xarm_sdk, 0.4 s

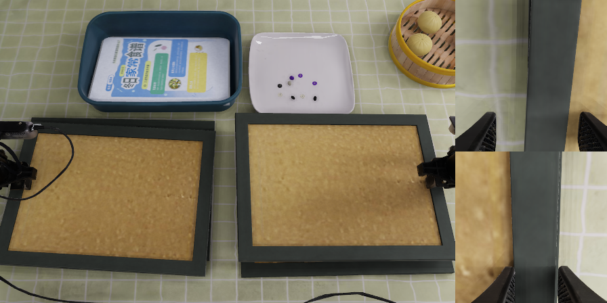R 315 -407 64, 6 8 -100, 4 -100 -8, 26. L 301 426 39, 10 -1 -100, 1 -100 1, 49. Camera 3 -7 866, 41 1 -91, 2 -100 0
right.set_servo_cartesian([314.9, -407.4, 64.1, -175.6, -3.5, 1.9])
right.set_gripper_position(222)
left.set_servo_cartesian([300.5, 426.1, 39.3, 179.6, -5.6, 0.4])
left.set_gripper_position(428)

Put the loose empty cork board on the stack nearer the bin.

right.set_servo_cartesian([303.0, -329.3, 73.7, -174.4, -3.8, 0.3])
right.set_gripper_position(0)
left.set_servo_cartesian([300.6, 426.1, 39.3, 179.6, -5.6, 0.4])
left.set_gripper_position(435)
